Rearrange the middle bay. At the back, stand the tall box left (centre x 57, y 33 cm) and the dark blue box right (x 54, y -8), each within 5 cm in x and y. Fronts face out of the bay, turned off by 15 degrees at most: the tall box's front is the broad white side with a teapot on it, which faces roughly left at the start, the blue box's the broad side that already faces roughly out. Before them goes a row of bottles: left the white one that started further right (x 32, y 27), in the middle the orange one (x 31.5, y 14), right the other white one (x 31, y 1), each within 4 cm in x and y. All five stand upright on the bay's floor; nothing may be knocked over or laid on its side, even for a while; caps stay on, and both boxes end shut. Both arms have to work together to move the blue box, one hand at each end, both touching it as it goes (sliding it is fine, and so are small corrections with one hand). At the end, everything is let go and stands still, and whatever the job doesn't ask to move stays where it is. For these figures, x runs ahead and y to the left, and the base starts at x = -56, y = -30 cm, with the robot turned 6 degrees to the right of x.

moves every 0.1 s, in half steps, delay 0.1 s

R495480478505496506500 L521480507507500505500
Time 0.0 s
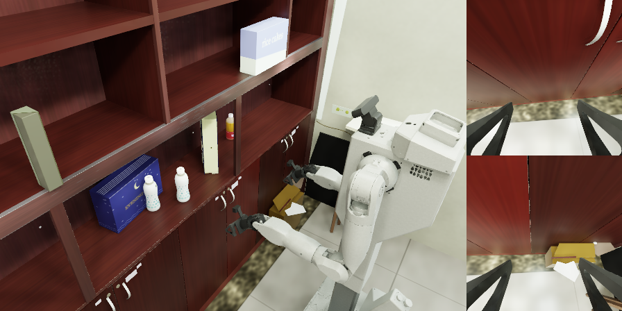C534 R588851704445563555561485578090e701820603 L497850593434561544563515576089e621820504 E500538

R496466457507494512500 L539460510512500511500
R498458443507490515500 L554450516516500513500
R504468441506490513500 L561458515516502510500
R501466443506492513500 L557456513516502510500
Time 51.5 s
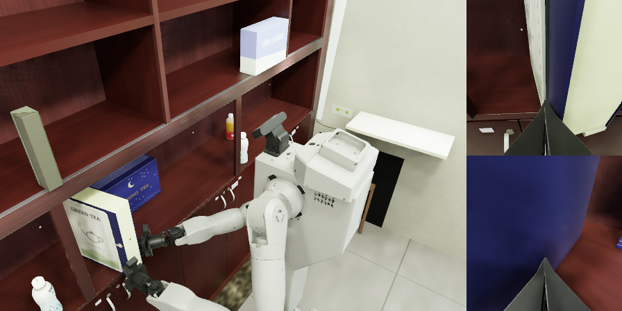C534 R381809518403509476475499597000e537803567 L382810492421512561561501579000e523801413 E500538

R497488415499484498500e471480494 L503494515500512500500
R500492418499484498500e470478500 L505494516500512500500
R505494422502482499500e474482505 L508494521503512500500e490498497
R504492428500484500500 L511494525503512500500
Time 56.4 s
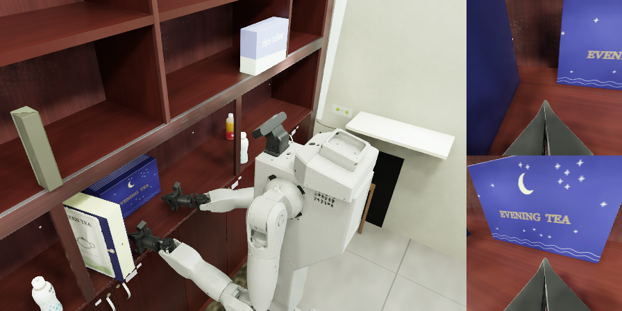C534 R407803598403506524524501597000e567807603 L378804534408508539539501592000e517818454 E500538

R522496573500514500500 L436494537500498500500
R522498573500516500500 L436492537
R520500567500514500500 L436490537
R513502538500508500500 L461494524
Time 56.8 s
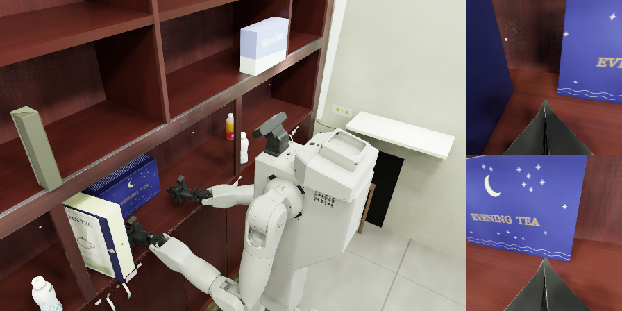C534 R411802613406506533533501594000e570807605 L365804541408508538538500592000e507817463 E500538

R510504535502506499500e508504494 L476494515
R512502541500508500500e508504494 L484498512
R512502541500508500500 L481504511500498500500
R506502518 L489498508
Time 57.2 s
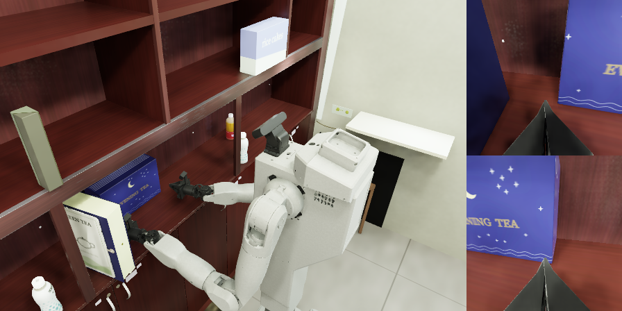C534 R414801622408505538538501592000e572807606 L360803544408508538538500592000e501816467 E500538

R506502518500504500500 L495494506
R507502522500506500500
R507502527500506500500
R505502521
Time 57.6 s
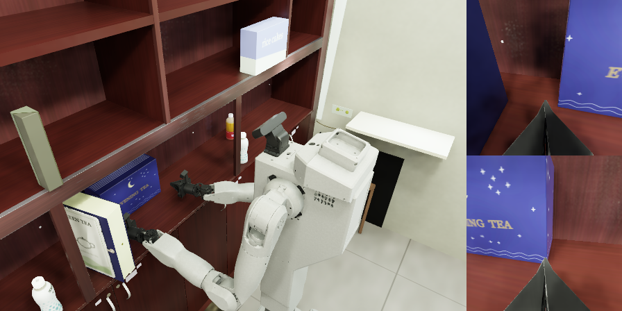C534 R415801625409505540540501592000e573807606 L358803545408507538538499593000e500816468 E500538

R506502518502504499500
R505502516
R505502516500504500500
R505500516
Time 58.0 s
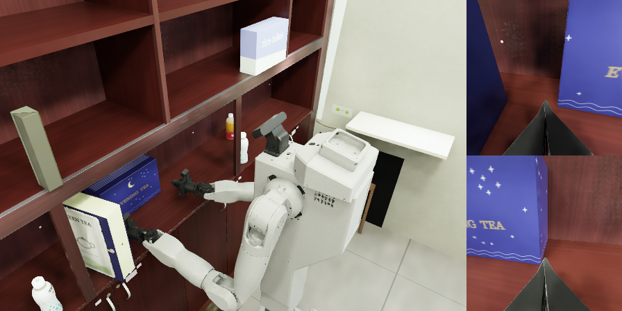C534 R416801628409505542542500591000e573807607 L358803545408507538538500593000e500816468 E500538

R504500512
R502504506
hold
hold
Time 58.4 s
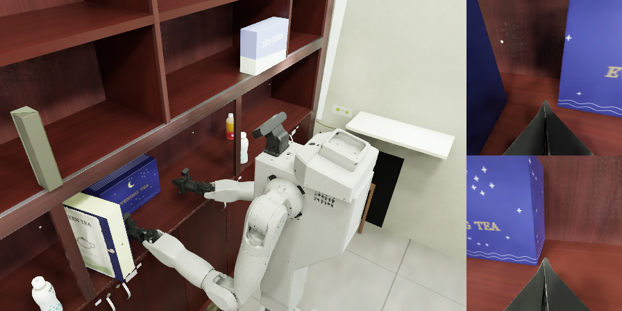C534 R416801630410505543543500590000e573806607 L358803545408507538538500593000e499816469 E500538

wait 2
R474502512 L477500512
R449500522 L451500524
R437496529 L437494529
R432478522 L436486527
R434480521 L439490525
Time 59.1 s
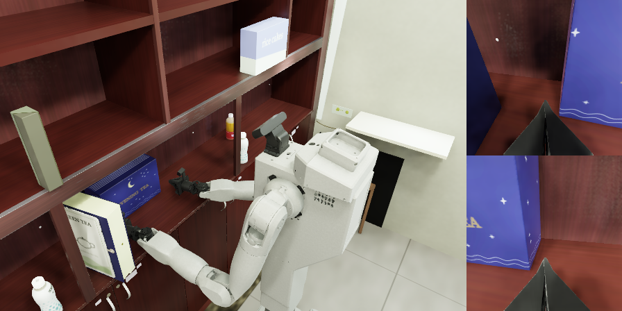C534 R409804636410507544544500590000e566805607 L350804549408508537537500593000e493813473 E500538

R441490524 L442494523
R444494521 L445494520
R446492517e442484485 L450492519
R450488507e449486481 L462492523498504501500
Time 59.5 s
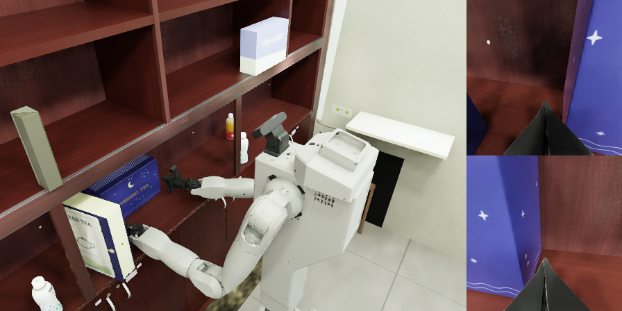C534 R398804641410507544544500590000e555801607 L340804554408508537537500593000e484810480 E500538

R456490495 L475492526
R463494480 L492494526501504502500
R468494474 L506498528501506502500
R472494469 L516500533500506500500
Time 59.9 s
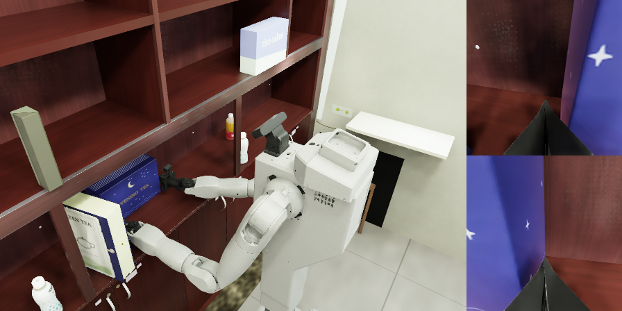C534 R391803640410506544544500590000e548799604 L335802559408507540540500592000e479807483 E500538

R474494465 L523502535499508498500
R481492467500498500500 L532502546500512500500
R489492471 L538502559502516499500
R503494488 L549504573502520499500
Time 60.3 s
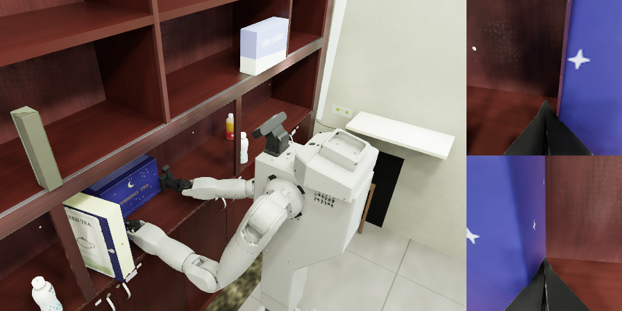C534 R390804641413506548548500588000e545798602 L336802560408507540540501592000e480807484 E500538

R517492503500494500500 L561504589502524499500
R524490512501496502500 L566502598502526499500
R525492511 L568504597500524497500
R526492508500496503500 L565502593502524499500
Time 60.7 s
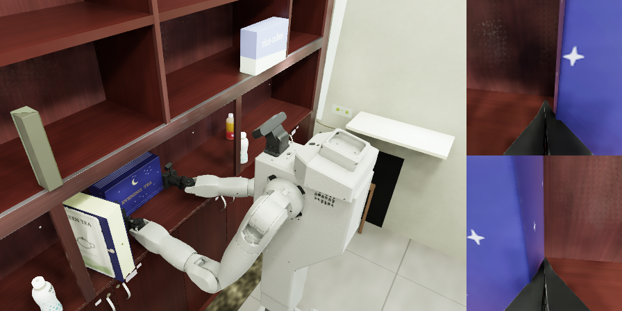C534 R394803647414507550550499587000e549799605 L342802567411507545545501589000e482808484 E500538

R525492507 L567502592502522499500
R523492508501496502500 L565502589502522499500
R523492511501496502500 L567500589502522499500
R524494512500498503500e524510500 L569500591502520499500
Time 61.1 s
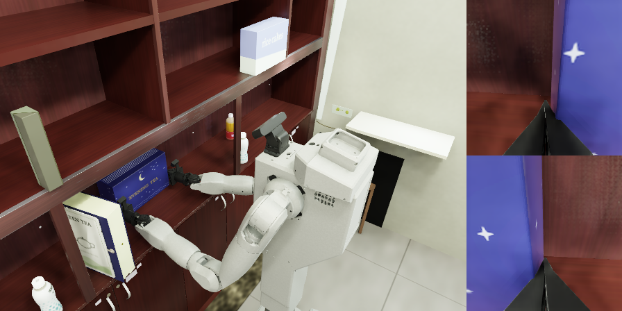C534 R402803655415507552553499585000e556800609 L349802577414507551551501586000e484809486 E500538

R525494511500498503500e523510498 L567498589502520499500
R523496508500498500500 L566500588502520499500
R522496506 L564500585502520499500
R523494511500498500500 L567500585502518499500
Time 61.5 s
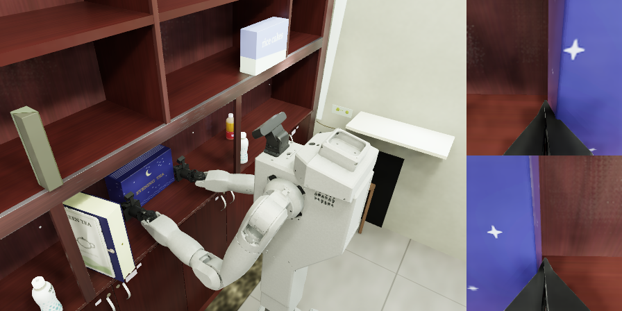C534 R410803664418507556556499583000e561802610 L356803586417507556556501583000e486809489 E500538

R526494516501500502500 L570500590502520499500e523504532
R526498516500500503500 L569500588502520499500
R523498515500500503500 L568500584503518498500
R523496515500500500500 L567500582500518497500
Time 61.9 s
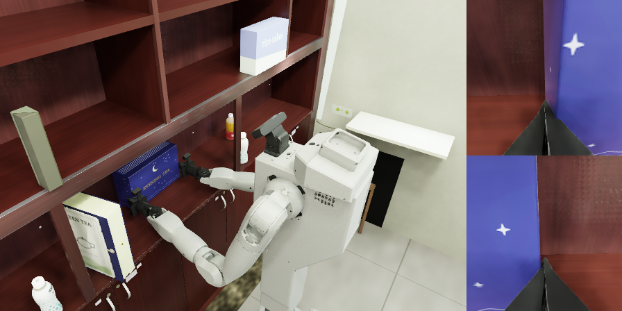C534 R418802672420506560560499580000e566802613 L364803596420507560560502580000e489810492 E500538

R525496517500500500500 L567498582502518499500
R523498515498500501500e518508494 L566498581502518499500
R517498510500500503500e513508491 L558496574502516499500
R508500497 L550496562502514499500
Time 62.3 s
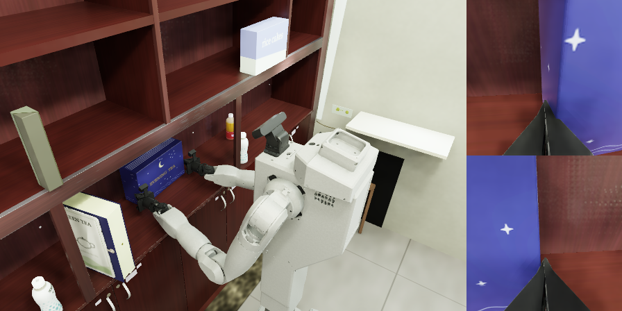C534 R425802681424506564564500576000e571802614 L371804605423508564564501577000e491810496 E500538

R494500482 L538494546502512499500
R495498484500494500500 L537496545502512499500
R498498487 L538494546502512499500
R499498491500496500500 L540494548502512499500
